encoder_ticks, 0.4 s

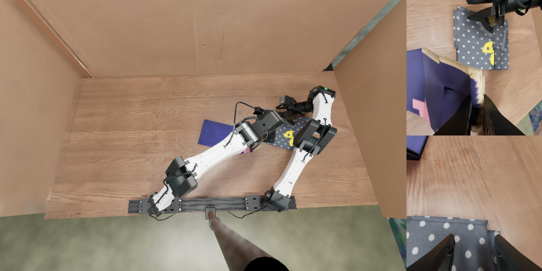R joints -29 153 138 -90 -46 -113, 464 -367 61, 19 68 -71, 97 -23 3, 43. L joints -60 122 118 -47 1 -47, 285 -233 217, 29 -56 -77, -30 -82 48, 12. Camera 29 39 930, 33 0 -94, -2 -100 -1
1722,3794,3619,1023,1529,763,43,1365,3437,3388,1510,2055,1513,12

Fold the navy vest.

1722,3794,3619,1023,1529,763,43,1365,3437,3393,1508,2055,1513,0
